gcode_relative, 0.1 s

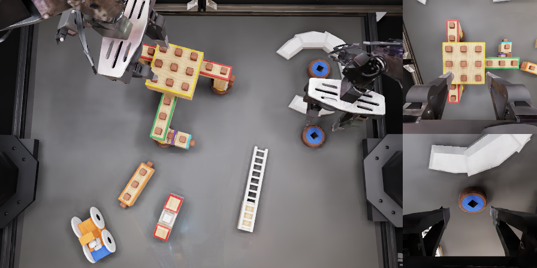R 121 -266 64, -24 8 -97, -24 -97 -2, 55. L 210 77 197, -5 -28 -96, -96 27 -3, 53. Camera 3 0 712, 14 0 -99, 0 -100 0

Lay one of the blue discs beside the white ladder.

T1 G91 G1 X-0.9 Y0.0 Z-2.9 A0.0 B0.0 C0.0 S56.2
T2 G91 G1 X0.1 Y-0.2 Z0.3 A0.0 B0.0 C0.0 S54.1
